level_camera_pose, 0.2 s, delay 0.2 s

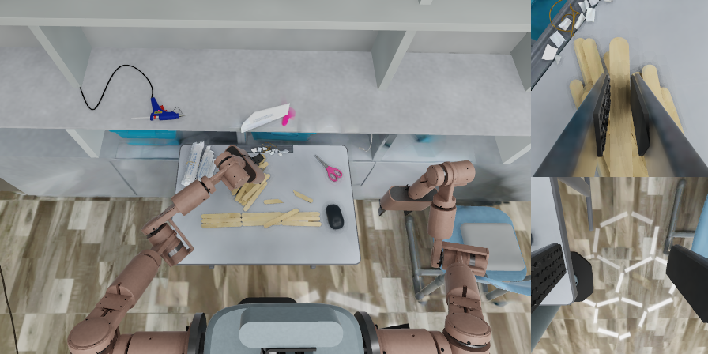R 472 1179 410, 0 100 3, 100 0 0, 82. L -5 1247 606, 32 88 34, 61 8 -79, 15. Camera 1311, 2 91 42, 100 -2 0
R618795352500600503600500500082 L499812402532588534561508421015

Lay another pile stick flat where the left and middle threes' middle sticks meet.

R619795352500600503600500500082 L496814387535588531558506419012
